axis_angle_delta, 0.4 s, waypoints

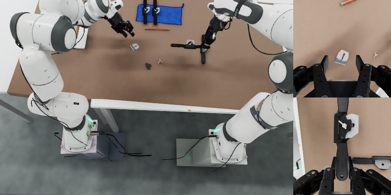R 411 -241 157, -33 29 -90, 92 -10 -37, 24. L 518 175 61, -16 -56 -81, -31 -75 58, 60. Camera -299 25 1114, 37 2 -93, 7 -100 1

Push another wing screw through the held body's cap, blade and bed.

right position: 4.1 3.3 -1.1; rotation: 0.15 -0.31 -0.94 25.9; gripper: 0.0
left rotation: 0.59 0.71 -0.38 0.1; gripper: 6.0
